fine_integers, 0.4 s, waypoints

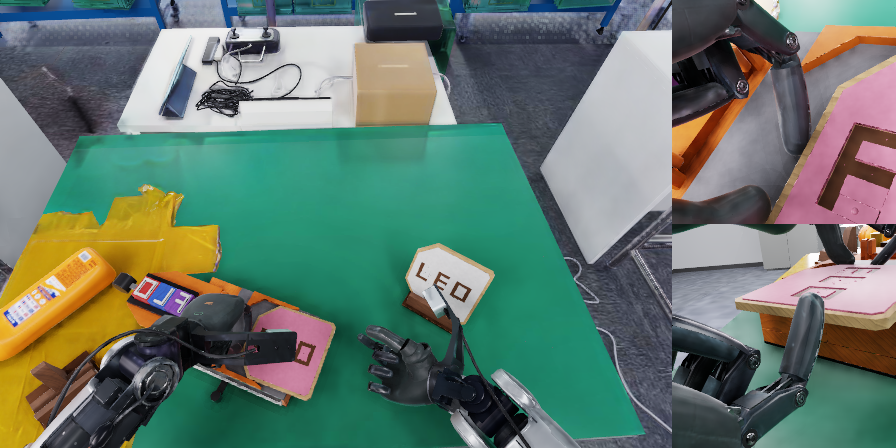R 381 -83 106, 31 91 28, 12 25 -96, 30, tips 76 129 62, 55 130 143, 33 95 74, 11 104 76, -11 113 68. L 393 131 65, -6 -15 -99, -92 40 0, 20, tips 45 -128 83, 5 -129 146, -10 -96 73, -31 -98 75, -50 -97 68. Camera 153 -23 734, 59 -2 -81, -2 -100 1
38129,-8287,10577,-12815,1907,-3152,2985,7622,12918,6190,5475,13048,14320,3280,9548,7388,1083,10414,7631,-1144,11326,6761,39348,13103,6521,16515,-25101,1361,1968,4465,-12768,8303,455,-12902,14559,-1026,-9609,7326,-3087,-9756,7495,-5010,-9719,6824

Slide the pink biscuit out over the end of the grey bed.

38222,-7139,10354,-14194,1385,-2364,3287,7542,12948,6132,5470,13017,14308,3280,9549,7387,1082,10418,7614,-1144,11326,6760,39595,13712,8763,16529,-25109,1332,1800,4467,-12768,8308,454,-12909,14563,-1025,-9605,7340,-3086,-9757,7493,-5010,-9719,6823
